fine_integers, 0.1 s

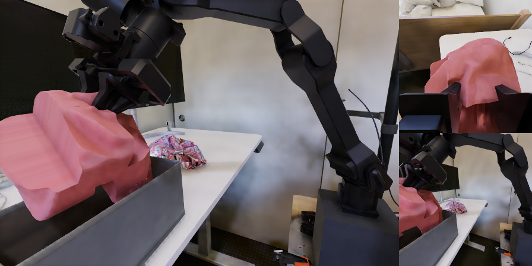R 400 353 249, 23 64 -73, 97 -22 11, 23. Camera 144 519 288, 43 -87 -23, -90 -44 -3
39974,35320,24879,-20183,-16757,-8863,2321

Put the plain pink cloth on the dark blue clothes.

41496,35509,13172,-21243,-16631,-5439,0
